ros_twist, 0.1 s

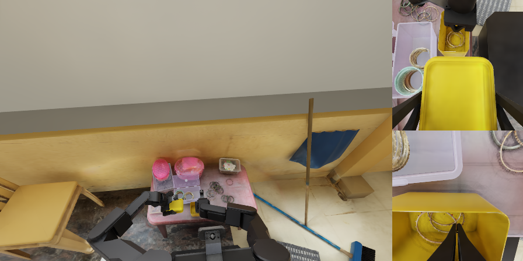R 383 3 42, 13 0 -99, -2 -100 -1, 2. L 373 186 168, 1 -58 -81, -100 -2 1, 89. Camera -49 53 1280, 70 -4 -71, -7 -100 -2

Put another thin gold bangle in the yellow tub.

right_twist: {linear: {x: 0.007, y: -0.004, z: -0.015}, angular: {x: -0.02, y: -0.02, z: -0.07}}
right_gripper: {position: 0.000}
left_twist: {linear: {x: 0.000, y: 0.000, z: 0.000}, angular: {x: 0.00, y: 0.00, z: 0.00}}
left_gripper: {position: 0.048}
